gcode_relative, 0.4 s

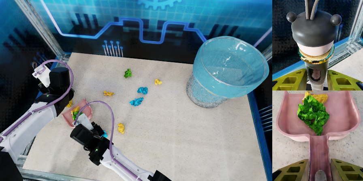R 302 253 42, 46 53 -71, 73 -68 -3, 24. L 458 445 187, 45 81 -37, 86 -50 -5, 23. Camera 174 -8 763, 45 7 -89, 13 -99 -1

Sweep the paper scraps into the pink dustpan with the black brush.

T1 G91 G1 X0.4 Y-0.3 Z-0.5 A-0.2 B0.2 C0.1 S0.0
T2 G91 G1 X-29.1 Y-23.8 Z-8.5 A-5.0 B4.3 C1.0 S0.0
